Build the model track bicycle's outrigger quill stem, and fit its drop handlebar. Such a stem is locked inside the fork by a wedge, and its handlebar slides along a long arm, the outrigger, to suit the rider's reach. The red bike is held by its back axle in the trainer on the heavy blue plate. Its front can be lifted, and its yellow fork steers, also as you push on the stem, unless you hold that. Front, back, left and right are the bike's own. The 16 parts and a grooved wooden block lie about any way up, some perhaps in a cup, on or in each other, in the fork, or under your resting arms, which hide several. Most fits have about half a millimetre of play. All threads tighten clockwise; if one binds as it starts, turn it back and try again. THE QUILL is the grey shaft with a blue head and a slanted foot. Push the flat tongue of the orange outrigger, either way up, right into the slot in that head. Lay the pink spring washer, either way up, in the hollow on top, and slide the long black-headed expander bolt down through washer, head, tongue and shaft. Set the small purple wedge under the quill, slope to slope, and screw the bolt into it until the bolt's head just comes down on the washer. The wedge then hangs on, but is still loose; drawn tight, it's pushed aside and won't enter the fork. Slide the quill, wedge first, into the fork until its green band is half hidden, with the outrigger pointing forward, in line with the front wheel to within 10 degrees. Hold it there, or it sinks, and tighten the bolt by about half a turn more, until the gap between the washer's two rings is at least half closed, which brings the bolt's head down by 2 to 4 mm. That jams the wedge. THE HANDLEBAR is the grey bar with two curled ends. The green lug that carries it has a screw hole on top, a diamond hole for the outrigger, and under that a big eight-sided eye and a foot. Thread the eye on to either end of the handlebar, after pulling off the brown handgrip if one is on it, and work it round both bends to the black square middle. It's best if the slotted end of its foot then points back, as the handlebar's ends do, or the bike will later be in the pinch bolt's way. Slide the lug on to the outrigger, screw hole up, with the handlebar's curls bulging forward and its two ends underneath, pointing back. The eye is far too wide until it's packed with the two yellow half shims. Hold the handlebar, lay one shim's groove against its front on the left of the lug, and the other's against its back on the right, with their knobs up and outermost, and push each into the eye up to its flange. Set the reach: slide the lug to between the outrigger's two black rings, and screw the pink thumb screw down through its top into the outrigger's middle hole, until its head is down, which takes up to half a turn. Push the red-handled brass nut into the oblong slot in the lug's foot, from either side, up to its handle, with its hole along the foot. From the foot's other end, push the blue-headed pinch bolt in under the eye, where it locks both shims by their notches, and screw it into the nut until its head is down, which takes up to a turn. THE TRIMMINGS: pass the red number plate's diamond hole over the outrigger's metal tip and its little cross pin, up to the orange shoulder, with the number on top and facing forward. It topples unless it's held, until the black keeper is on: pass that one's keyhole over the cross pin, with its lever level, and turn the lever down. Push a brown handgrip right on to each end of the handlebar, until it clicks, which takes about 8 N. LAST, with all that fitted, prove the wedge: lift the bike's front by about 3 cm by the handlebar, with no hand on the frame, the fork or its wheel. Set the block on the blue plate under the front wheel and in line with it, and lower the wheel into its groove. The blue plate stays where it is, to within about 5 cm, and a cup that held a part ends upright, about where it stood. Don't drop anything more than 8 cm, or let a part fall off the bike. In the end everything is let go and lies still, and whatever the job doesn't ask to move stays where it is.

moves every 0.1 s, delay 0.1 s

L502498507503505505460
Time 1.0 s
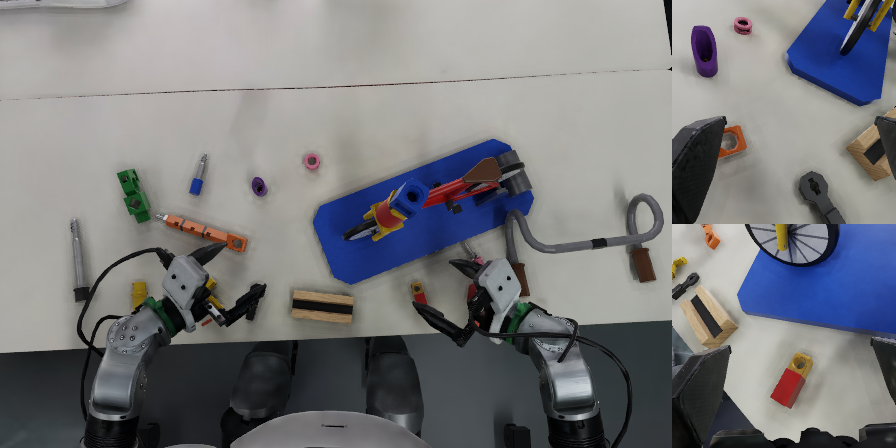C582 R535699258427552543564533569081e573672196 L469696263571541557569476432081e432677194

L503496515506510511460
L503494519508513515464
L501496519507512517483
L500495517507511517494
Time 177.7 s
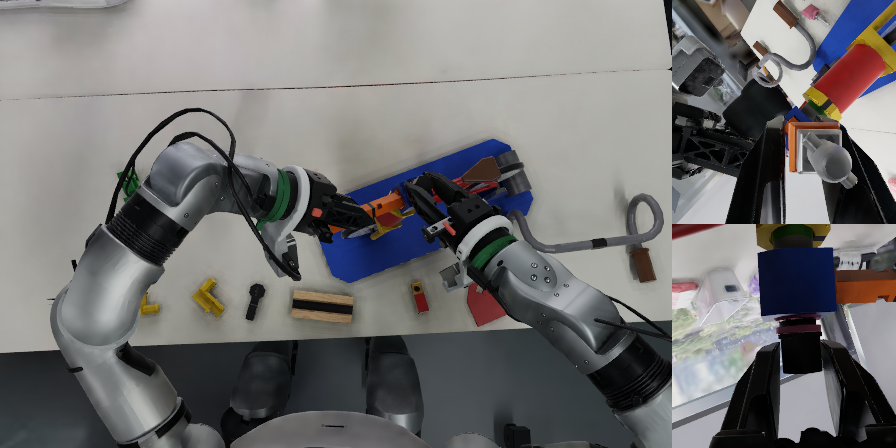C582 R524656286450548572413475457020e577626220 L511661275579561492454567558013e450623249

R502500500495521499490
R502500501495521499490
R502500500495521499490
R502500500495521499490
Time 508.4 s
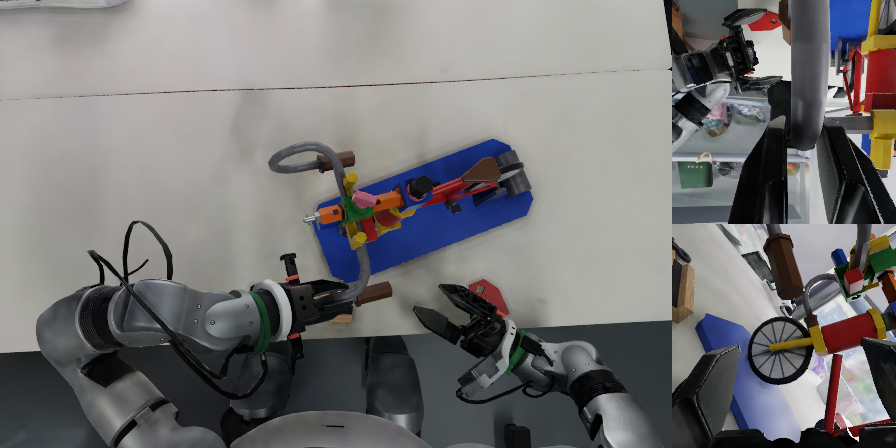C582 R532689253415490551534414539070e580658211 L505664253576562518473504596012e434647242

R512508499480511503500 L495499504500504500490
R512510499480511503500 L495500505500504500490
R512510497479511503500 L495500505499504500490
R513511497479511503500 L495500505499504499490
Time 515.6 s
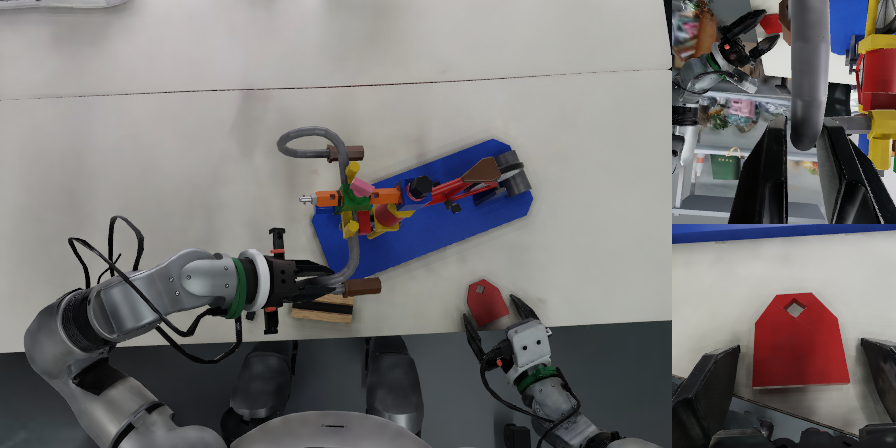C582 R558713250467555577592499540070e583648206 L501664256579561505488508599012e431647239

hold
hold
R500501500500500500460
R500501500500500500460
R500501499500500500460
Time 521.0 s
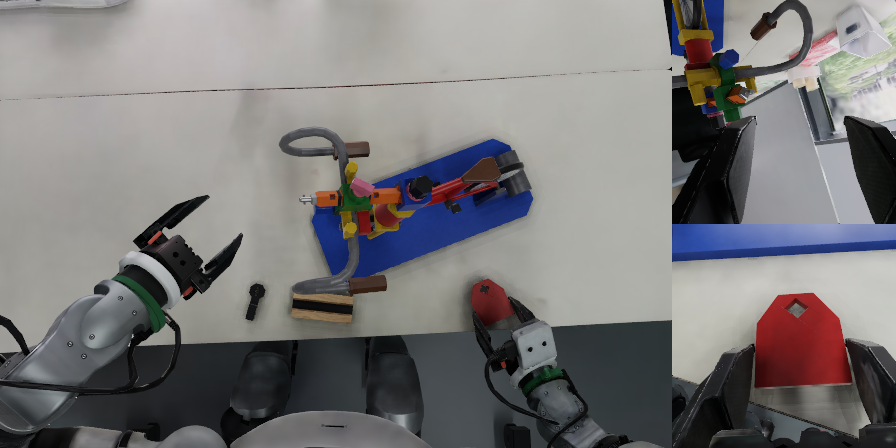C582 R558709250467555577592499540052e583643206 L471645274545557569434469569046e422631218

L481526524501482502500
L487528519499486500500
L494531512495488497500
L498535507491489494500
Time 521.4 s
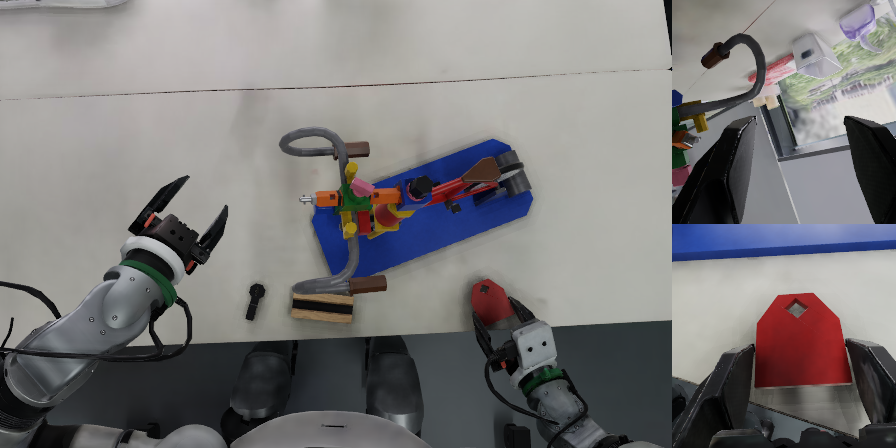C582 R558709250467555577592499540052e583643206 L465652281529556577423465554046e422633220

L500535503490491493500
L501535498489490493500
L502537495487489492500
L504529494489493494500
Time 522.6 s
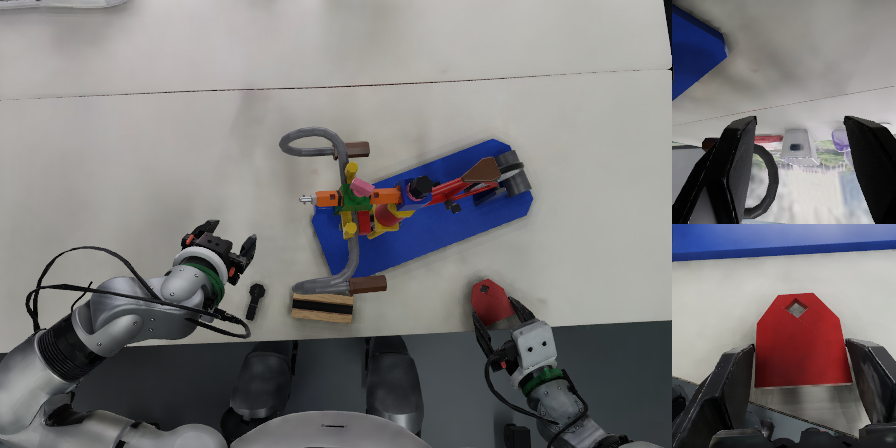C582 R558709250467555577592499540052e583643206 L468684274519579558406498534046e423645225

L505528476486495501500
L505527473485496502500
L504526471485497504500
L504525471485498504500
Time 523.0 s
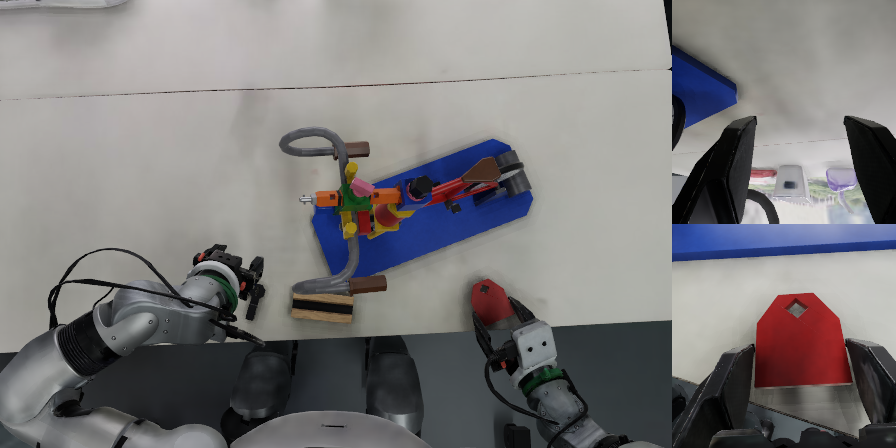C582 R558709250467555577592499540052e583643206 L469693266514588546404501528046e424649227

L502517479490499503500
L501513481492499503500
L501511482492500503500
L502511482492501502500
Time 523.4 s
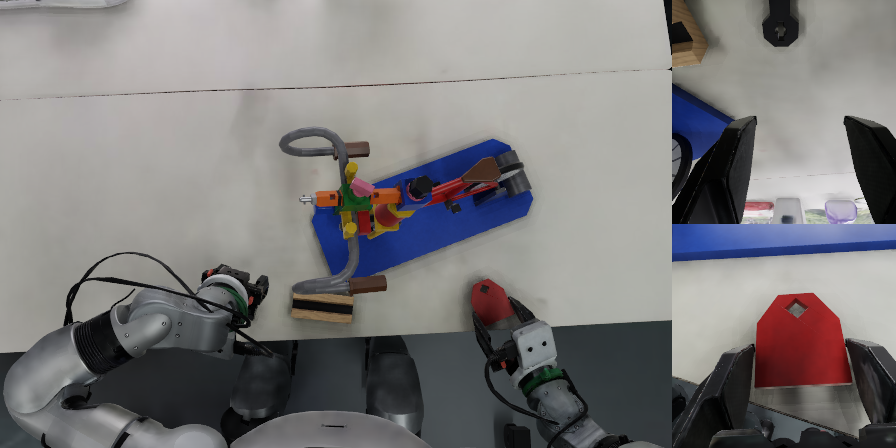C582 R558709250467555577592499540052e583643206 L470698260510593537403500525046e425652228

L501510483493501502500
L502508485494501502500
L502507487494501502500
L502507487494501502500
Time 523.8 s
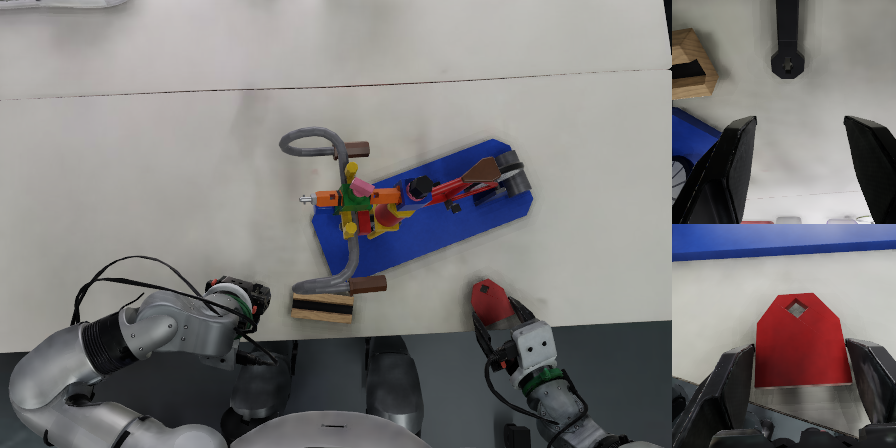C582 R558709250467555577592499540052e583643206 L470701256507595531403499525046e425653228

L501506488495501501500
L502506488495501501500
L502505490496501501500
L501503493497501501500
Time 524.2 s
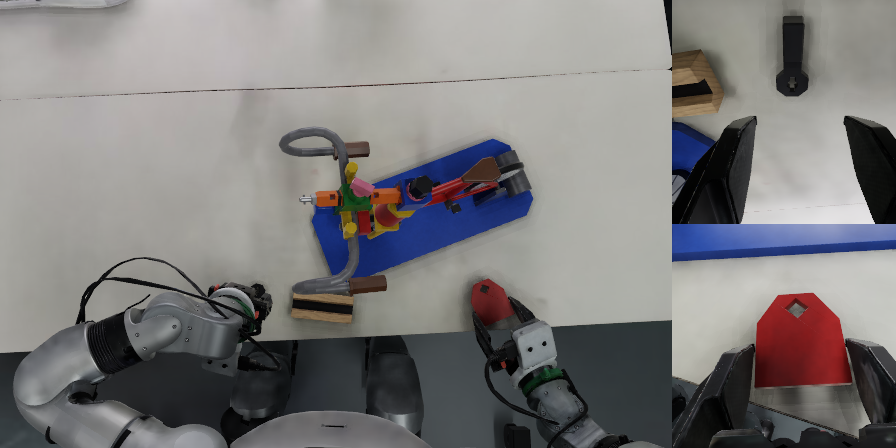C582 R558709250467555577592499540052e583643206 L470702254506596527403499525046e425654229

L501502494e500496502
L501502495e500495501
L501502495
L501502495
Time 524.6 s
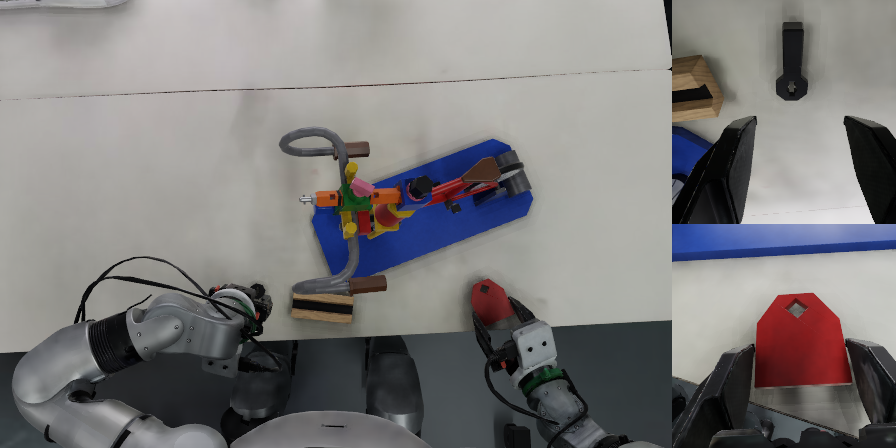C582 R558709250467555577592499540052e583643206 L470703253505596526403498524046e426653229

L501501497
L501501497
hold
hold
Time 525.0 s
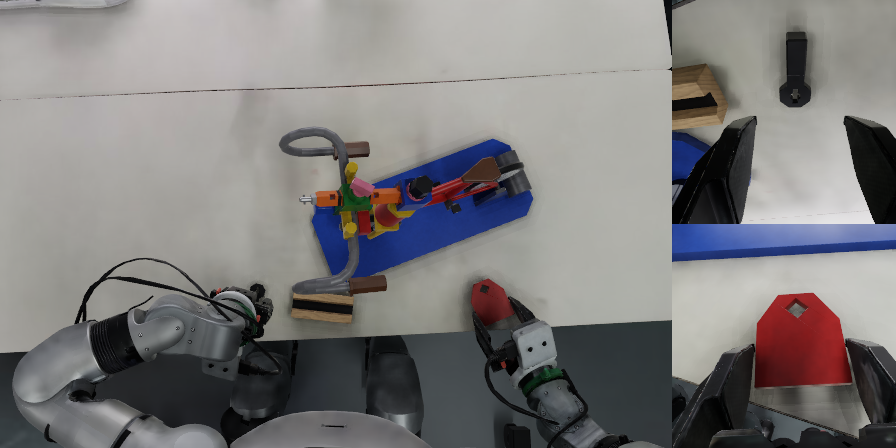C582 R558709250467555577592499540052e583643206 L470703252505597525403498525046e426654229

hold
hold
L501507503
L501513506501499500500
L501516508
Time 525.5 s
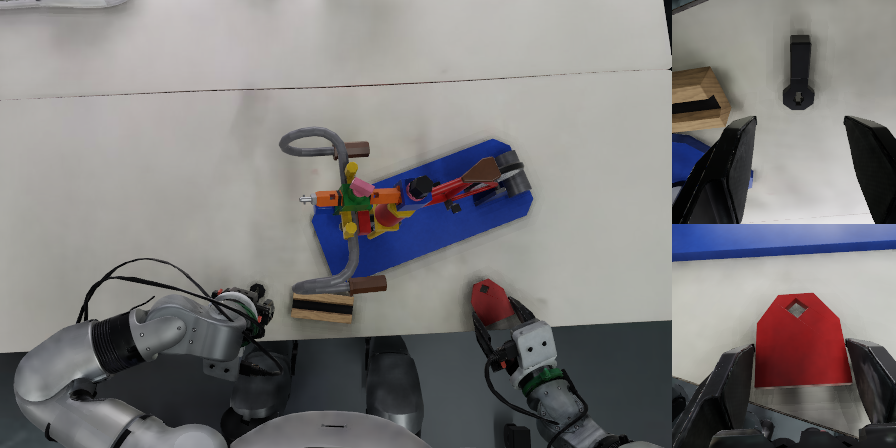C582 R558709250467555577592499540052e583643206 L471704252505597524403499525046e426654229

L500513506
L500511504
L499510503
L499510502
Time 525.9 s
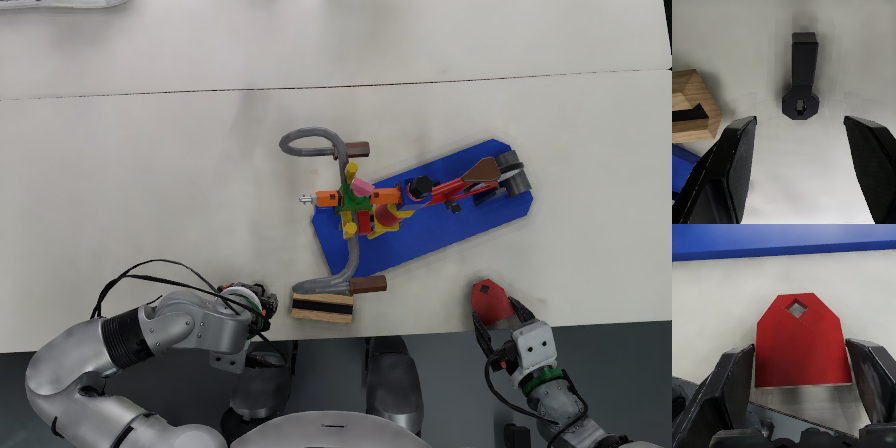C582 R558709250467555577592499540052e583643206 L471709254505597525403498524046e427657230

L499508502
L500508502
L500508502
L500506501
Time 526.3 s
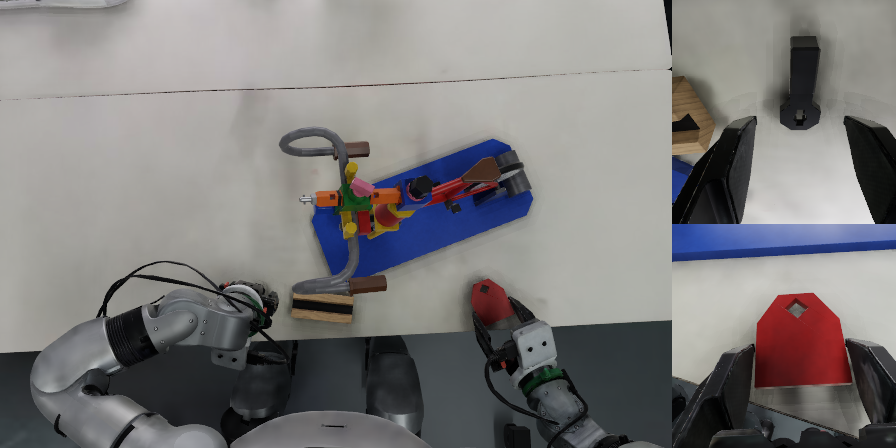C582 R558709250467555577592499540052e583643206 L471711255505597526403498524046e427659230

L499504501
L500502500
hold
hold
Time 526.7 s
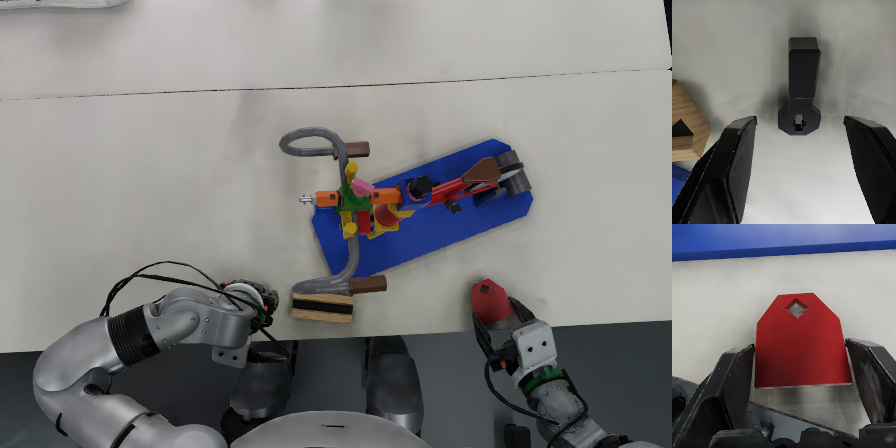C582 R558709250467555577592499540052e583643206 L471712255505597526403498524046e428659230

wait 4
L500501500
L501501500
hold
hold
hold
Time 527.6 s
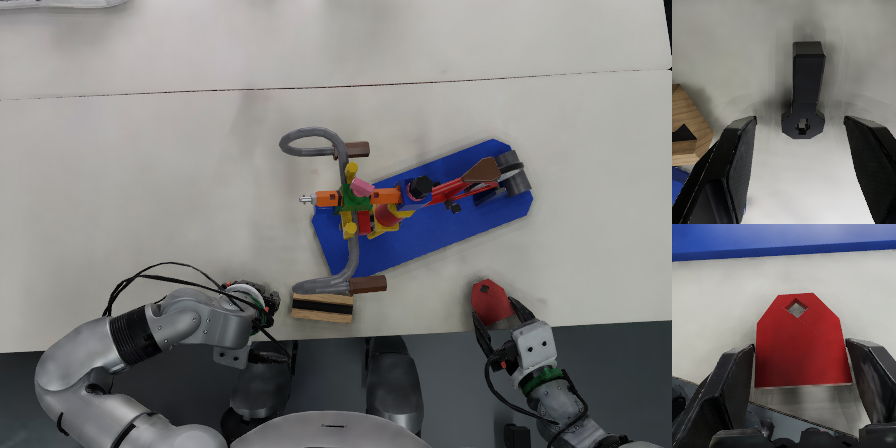C582 R558709250467555577592499540052e583643206 L471713255505597525403498525046e428660230

hold
L500500500501500500460
L500500500501500500460
L500500500501500500469
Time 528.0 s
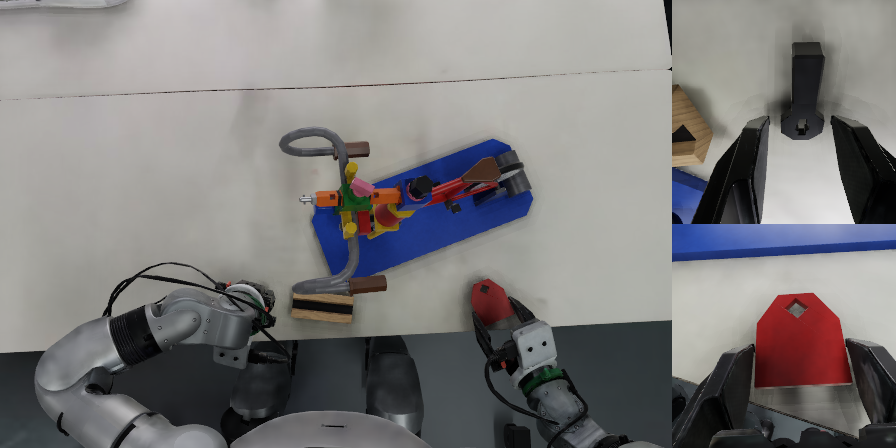C582 R558709250467555577592499540052e583643206 L471713255505597526403498525027e428660230

L500500500500500500479
L500500500500500500479
L500500500500500500479
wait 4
R505491508505497495490 L500495500
R510483517511494491490 L500489500
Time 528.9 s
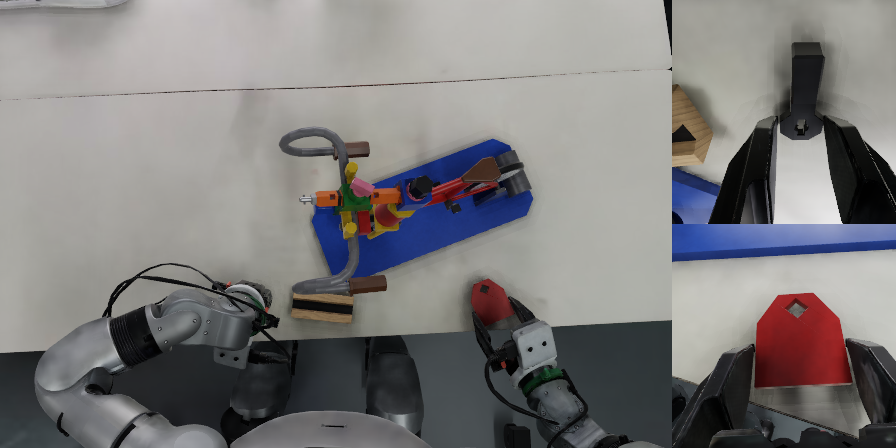C582 R558708250468555577592498540052e583643206 L471713255505596526403498525022e428659230

R513476522516491487490 L497479499499498500490
R513473522517491487490 L494471500498497499490
R512471521517491486490 L483467499495491495490
R511471520516491486490 L474466498492487492490
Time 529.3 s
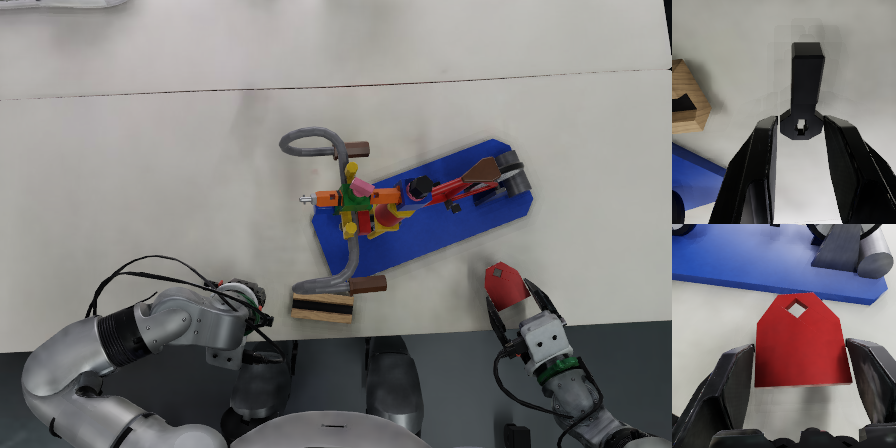C582 R562701257467546582586479546052e582640207 L468706255503597525402498521022e426654229

R509470519516490486490 L478464500492486486490
R509469518516490486490 L489462504494487482490
R508469517516490486490 L502465511499490479490
R507468516516490486490 L510470514501492477490
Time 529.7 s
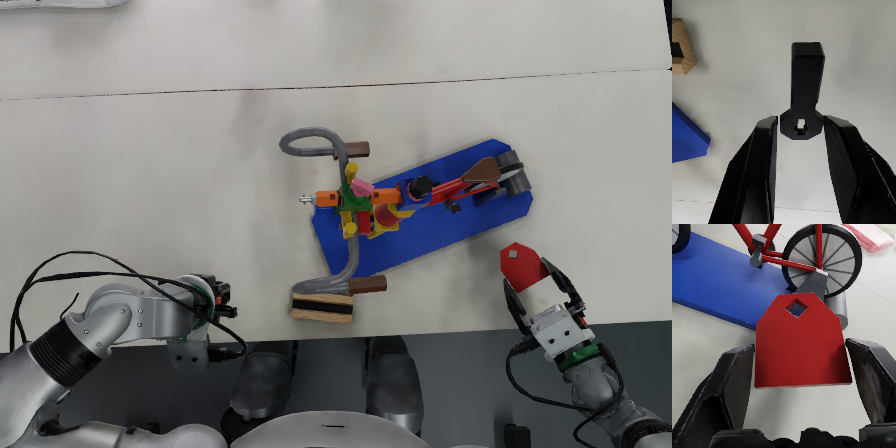C582 R566691263464536586575457550052e582636208 L460694255513597518401512505022e422641221

R506468515516490485490 L515477517503494477490
R506468515516491485490 L516481518504494477490
R506468514516491484490 L518483519505495477490
R506467514516492484490 L517483519506495478490
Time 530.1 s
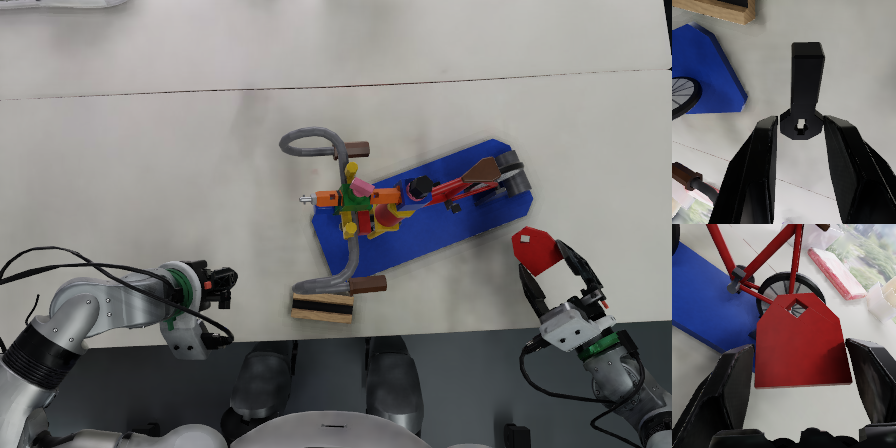C582 R567681268458527587560437549052e581633208 L465687260537590522408538498022e421638219

R506467513516493484490 L516482519506495479490
R506468513516493484490 L516481519506494478490
R507469514517494483490 L515478519506494478490
R508468515517495483490 L513476519506493478490
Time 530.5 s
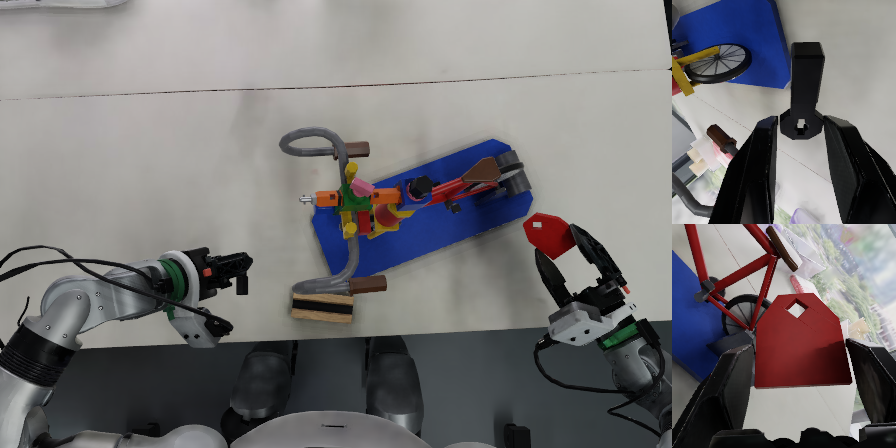C582 R569671272454520586543420541052e580631208 L471682265557577528421561496022e421638218

R508468516518498483490 L510472520506493478490
R509469518519499484490 L509469520505493477490
R508470520520501484490 L507465520503493477490
R508470522521502486490 L506464519502493476490
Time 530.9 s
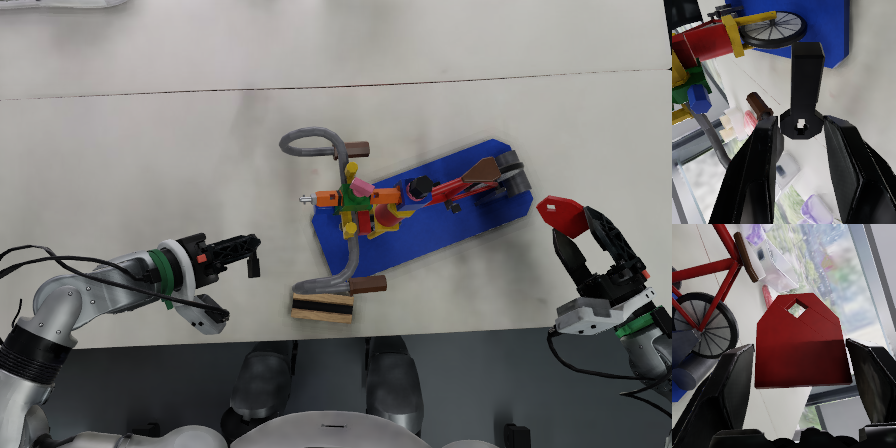C582 R570662277453512587524407526052e580630209 L475675270572559536439579493022e421640218

R506471522521502487490 L507461518500496476490
R505470524522503488490 L508458518499498476490
R503469524523503489490 L510454516498501477490
R500469524524504490490 L510455514496503478490
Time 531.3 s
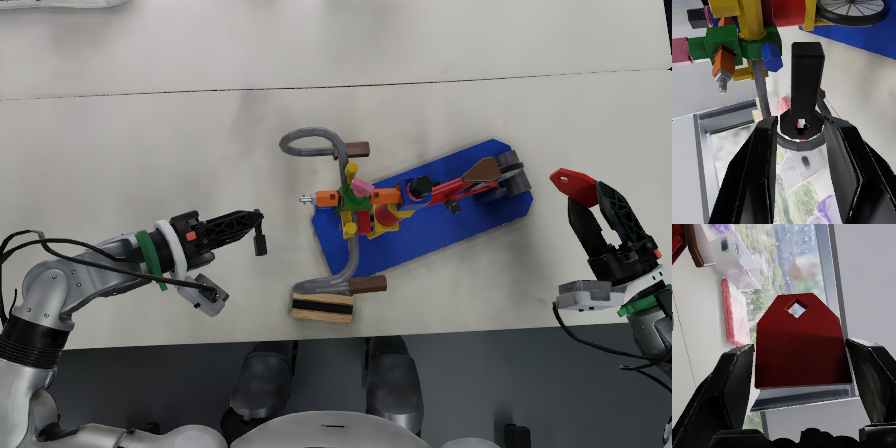C582 R571654284455500589510401505052e580632210 L479663276584538539462592490022e421642221

R497467524525503490490 L507469508497503485490
R494466523525503491490 L501484505498501492490
R490465521525502491490 L498493502500500497490
R490463519525502491490 L499493502
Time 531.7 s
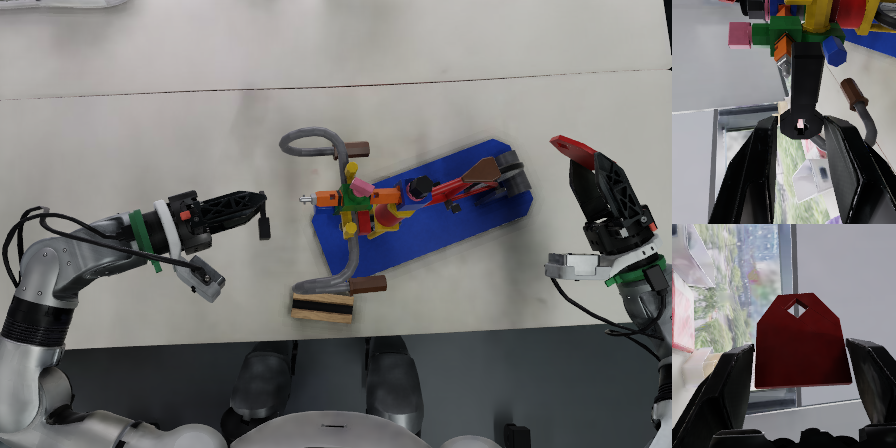C582 R568646292454482587500402480052e581636213 L481655279590528535475596487022e423645225

R487462517525501491490 L499493501
R485462514524500491490 L499493501
R484462511524500490490 L500493501
R482463509524499489490 L500494501
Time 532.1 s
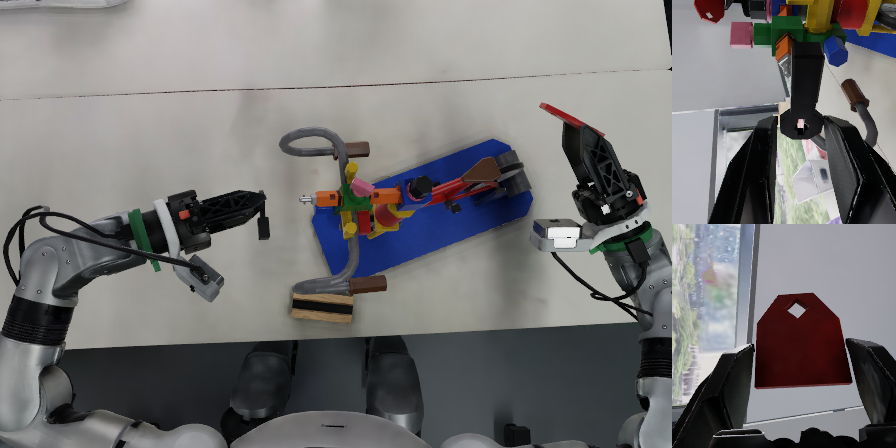C582 R562637298450466580490411456052e581641218 L481655279590527535476596487022e423645226

R480464507523498489490 L500496501
R479465505523498489490 L499498501
R478467502522497488490
R476469500521496488490
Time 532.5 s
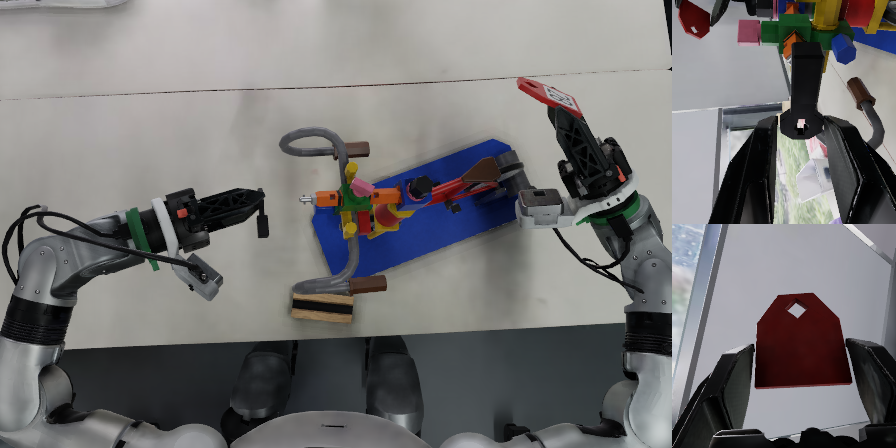C582 R553628300440457567481426435052e579643225 L481654279590525535477597488022e423645226

R475472499520495487490
R474476498519495487490
R473481498517494485490
R473483497515494485490
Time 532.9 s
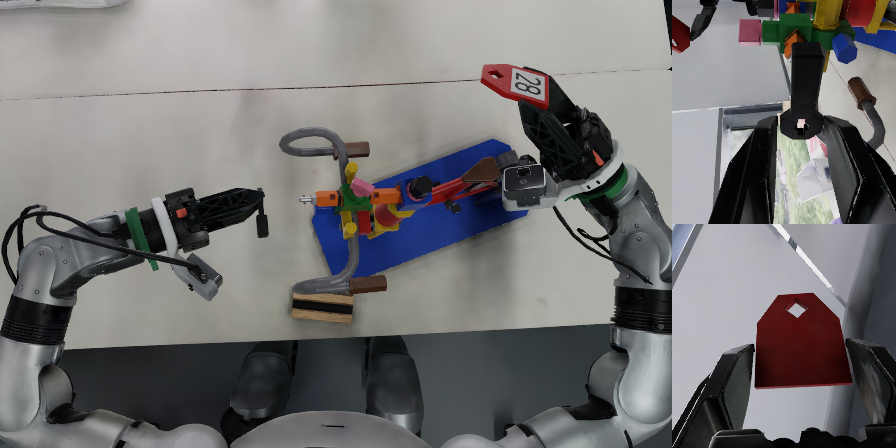C582 R543622300427456553476445420052e576643231 L481654279590525535477597488022e423645226

R472488496513493484490
R471492496512492484490
R469495495510491483490
R469498495509491482490
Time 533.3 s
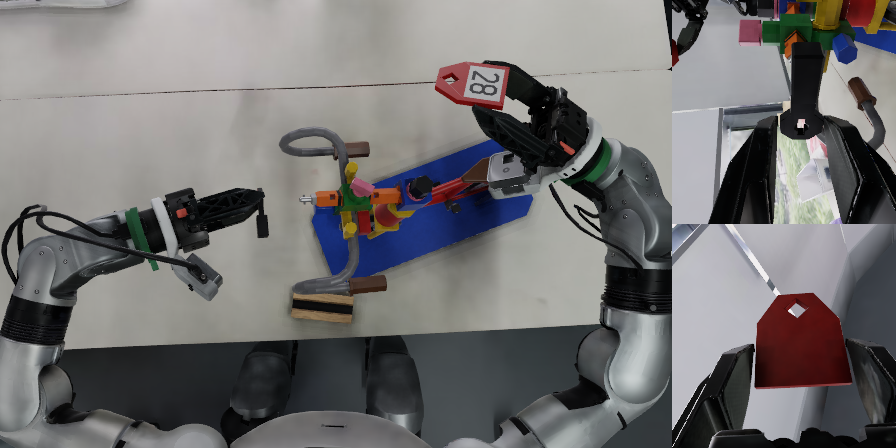C582 R532620299414466539474462411052e572640237 L481653279590525535477597488022e423645226

R469502494507491482490
R468504495506490482490
R468506493505490482490
R468507493504490482490
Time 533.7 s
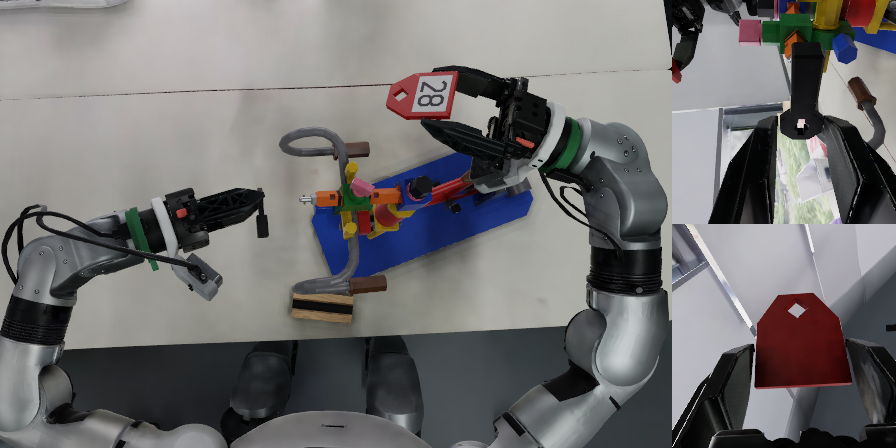C582 R521623298405486526478473406052e567636241 L481654279590525535477597488022e423645226

R469508491504489482490
R469509490503489482490
R471510489503489482490
R471511488503489482490
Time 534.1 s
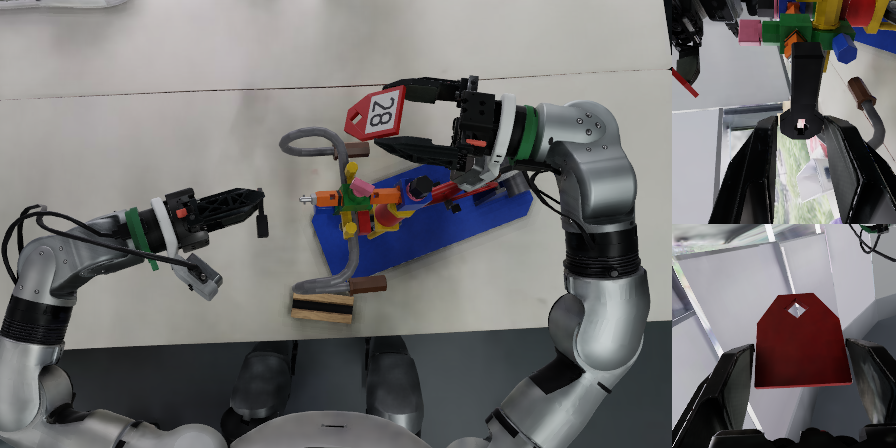C582 R511628295401509513485479403052e562631245 L481654279590525535477597488022e423645226

R472511487504489482490
R473511487504489482490
R474511485504489482490
R475511484504489482490
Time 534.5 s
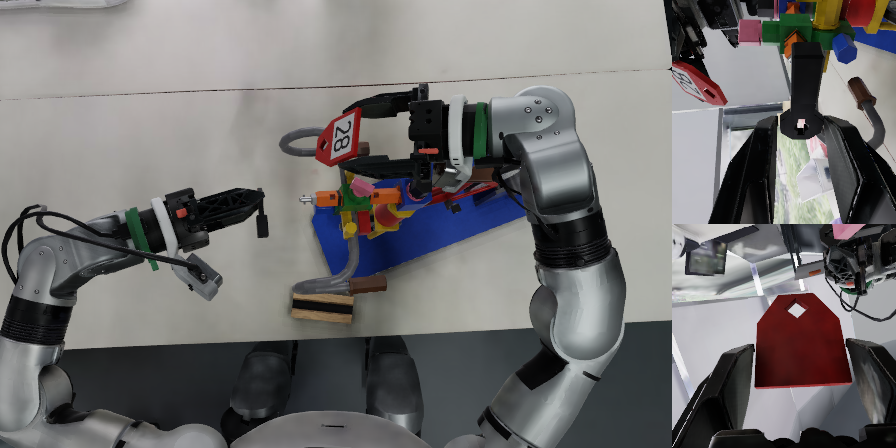C582 R501635290405532500494483402052e555628247 L481654279590525535477597488022e423645226

R479511485505489482490
R478511484505489481490e478479499
R481511485506489481490e478478497
R483511485505490482490
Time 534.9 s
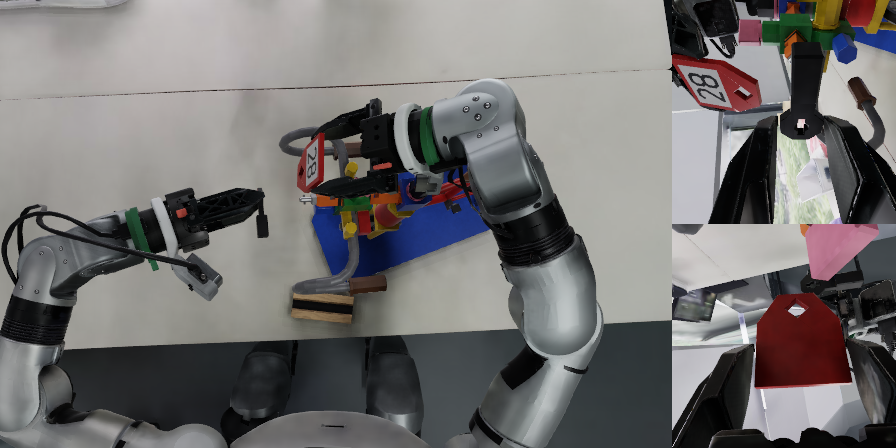C582 R494641285417554491503487401052e549623249 L481654279590525535477597488022e423645226

R489508490503493489490
R491505492504494491490
R491505493505495492490
R489505492505494491490
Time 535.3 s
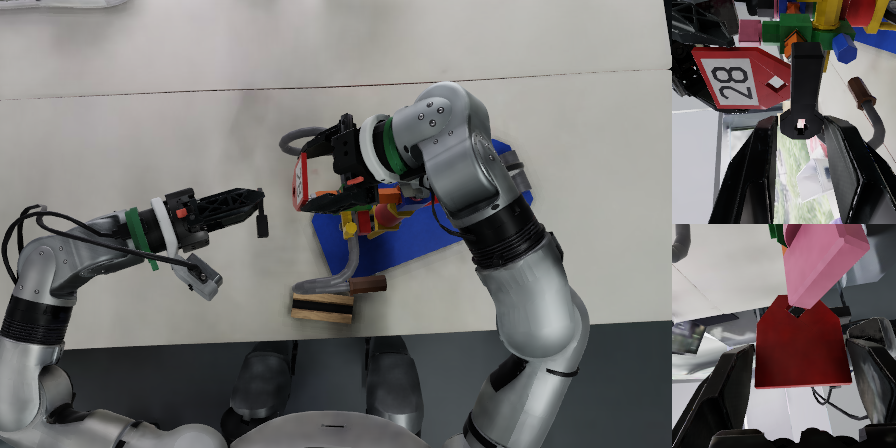C582 R491646281427567485509488401052e544620248 L481654279590525535477597488022e423645226

R491501494505496494490e489488495
R495500497504497497490e493489495
R497500498502498501490
R498502500
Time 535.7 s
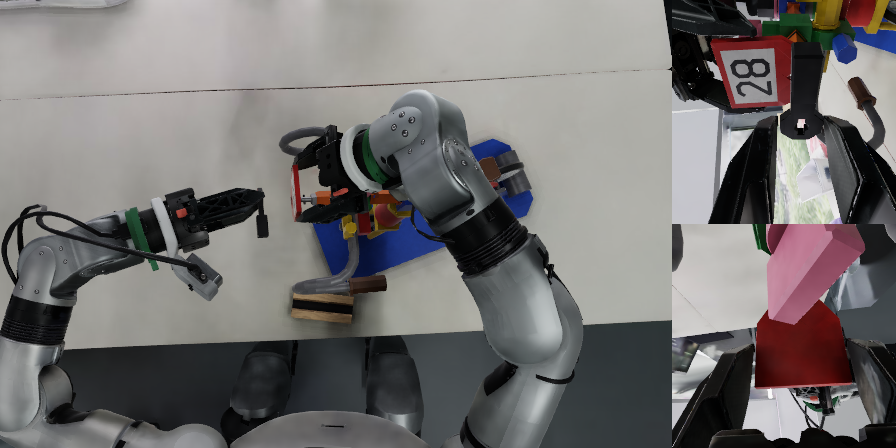C582 R490650279434574483512489401052e542617247 L481654279590525535477597488022e423645226

R497500500503499502490
R497500500503499502490
R498499500502499502490
R498497500
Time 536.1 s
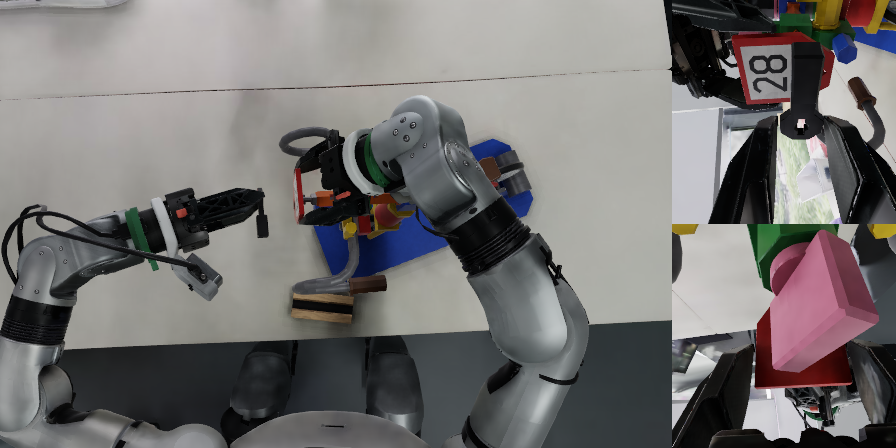C582 R491652279434573483513490401052e543618247 L481654279590525535477597488022e423645226

R498495501e498494497
R498495501e497494497
R498495502
R498495502
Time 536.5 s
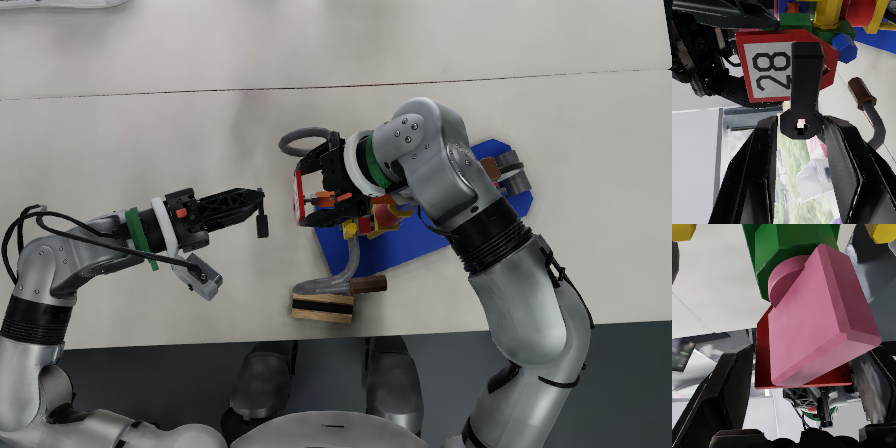C582 R491653279433572483514489402052e543617247 L481654279590525535477597488022e423645226

R498495502
R498495502
R498496501
R498497500
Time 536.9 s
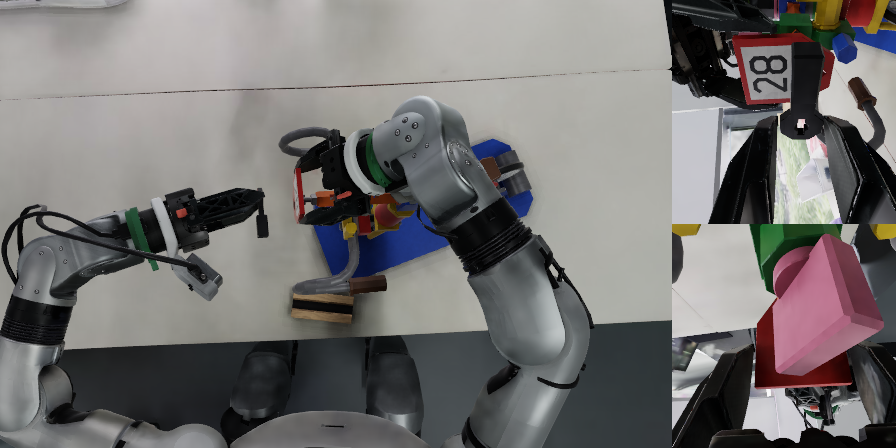C582 R491652279433573484513490401052e543617247 L481654279590525535477597488022e423645226

R499499499
hold
hold
hold
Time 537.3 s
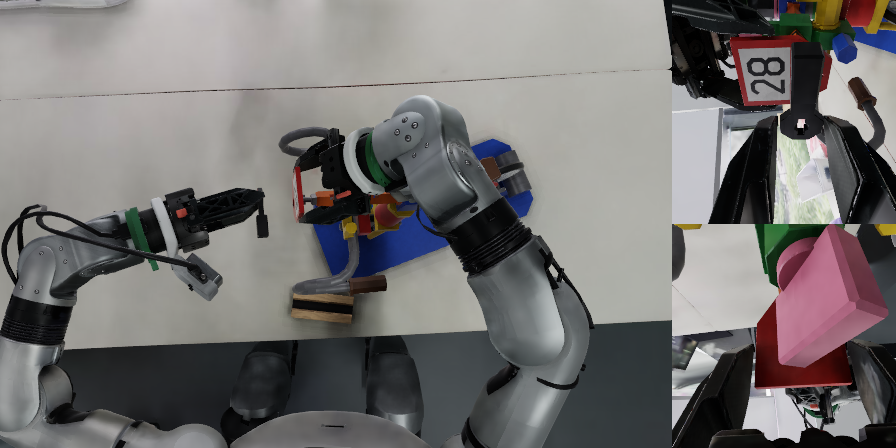C582 R491652279433573484513491401052e543617247 L481654279590525535477597488022e423645226

hold
hold
hold
hold
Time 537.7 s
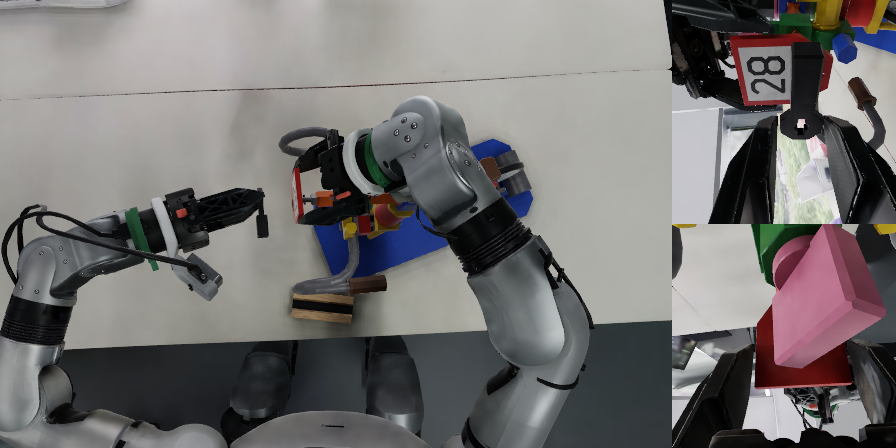C582 R490652279433572484514491401052e543617247 L481654279590525535477597488022e423645226

hold
R500497501501501502490
R500494501501501505490
R501492501501500505490
R501492500501500505490
R500496500
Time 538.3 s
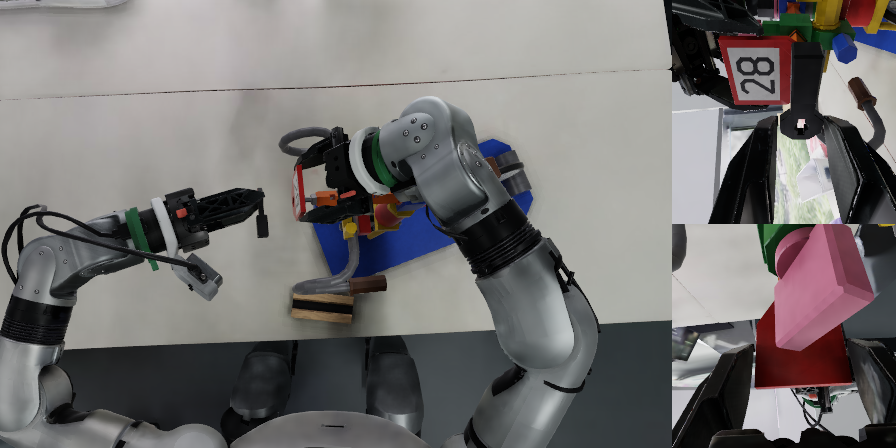C582 R491650280430570486513493401052e544616246 L481654279590525535477597488022e423645226

R500498499
R498500499
hold
hold
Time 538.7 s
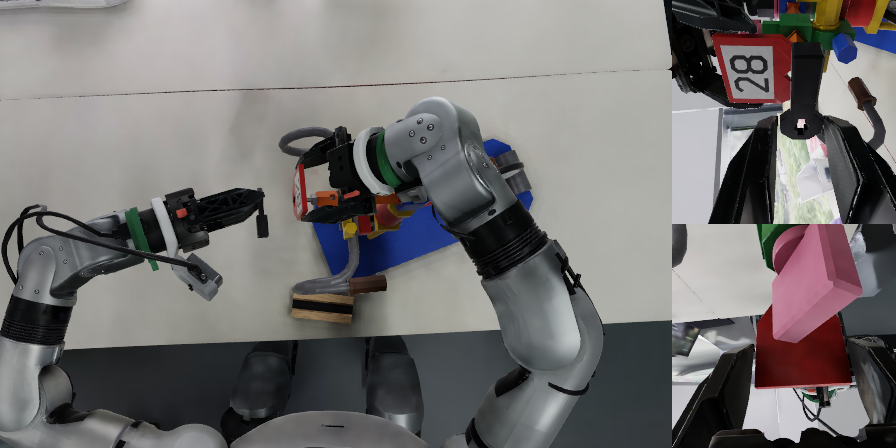C582 R491649280429569486513493401052e545616246 L481654279590525535477597488022e423645226

hold
hold
hold
hold
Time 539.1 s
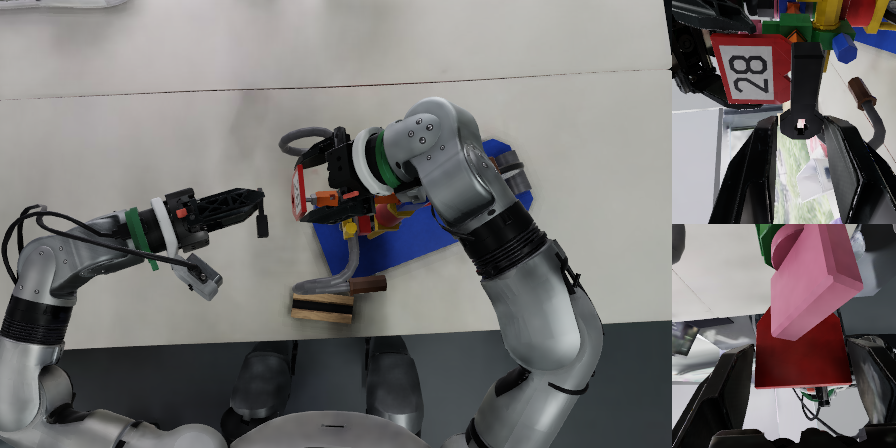C582 R491649279428568486513493401052e545616246 L481654279590525535477597488022e423645226

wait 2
R501501500
R503501500
R505502501
R506502501
R507502501
R508503500
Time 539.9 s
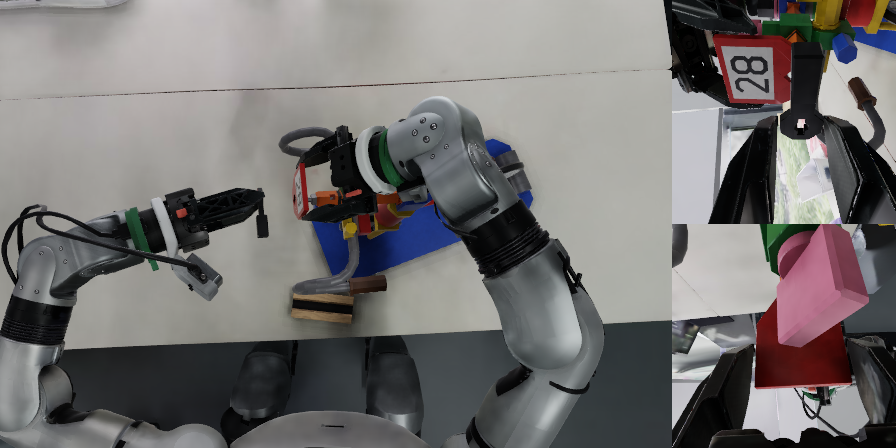C582 R492649280428568486513493401052e546617246 L481654279590525535477597488022e423645226

R508503500
R508504500
R506503500
R506503501
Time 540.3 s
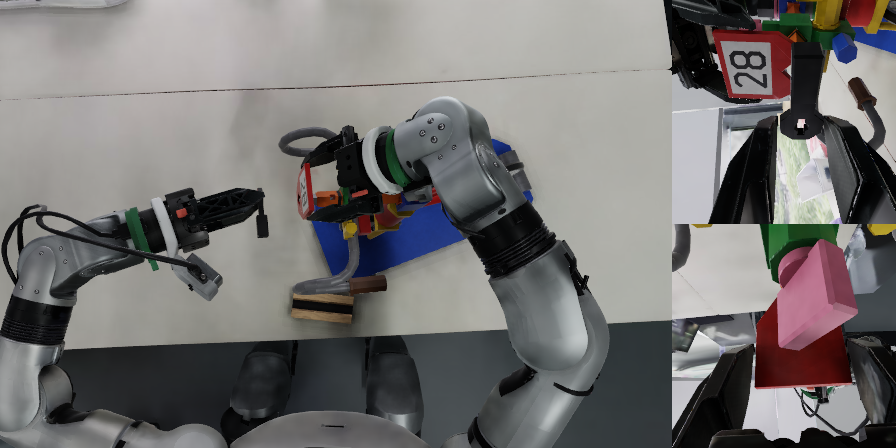C582 R493649280427567486514494401052e547617246 L481654279590525535477597488022e423645226

R500500500500500500490
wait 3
R500501500
R500502500
R500503500
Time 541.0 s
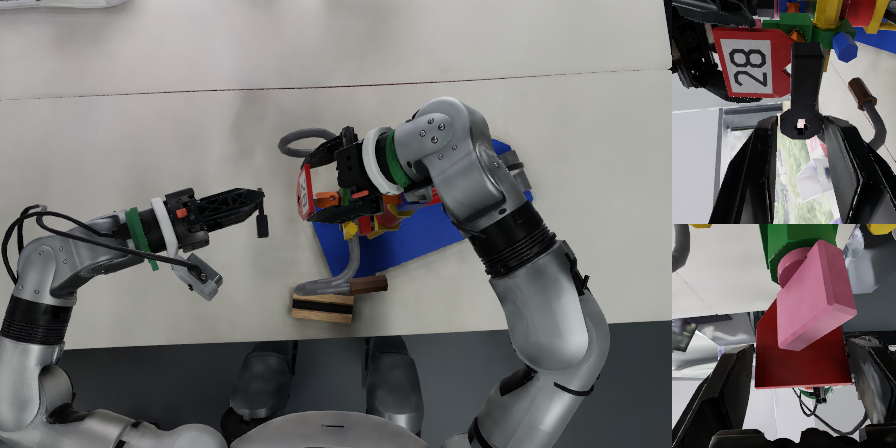C582 R493649280427567485514494401052e547617246 L481654279590525535477597488022e423645226

R500503499
R500502499
hold
hold
